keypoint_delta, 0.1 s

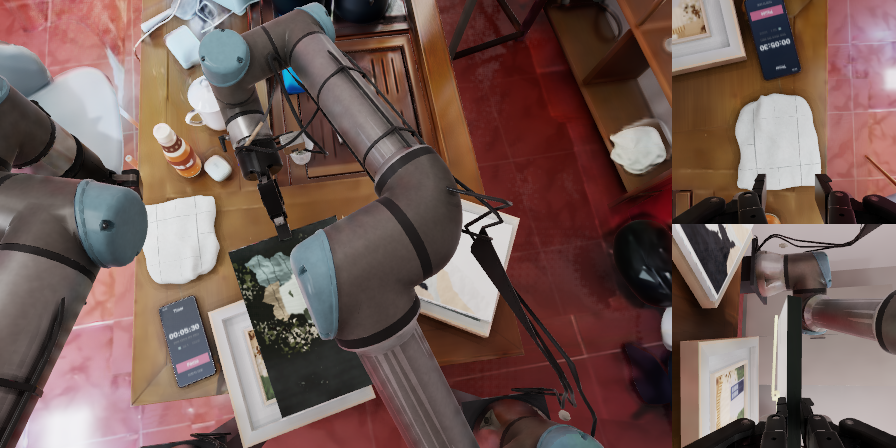R -91 687 201, 34 16 -93, 2 -99 -16, 14. L -350 618 229, 0 100 0, -99 0 -13, 43. Camera 851, 0 95 30, 100 0 0

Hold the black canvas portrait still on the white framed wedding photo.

R512496504501485498501512503 L500500500496500499504500500
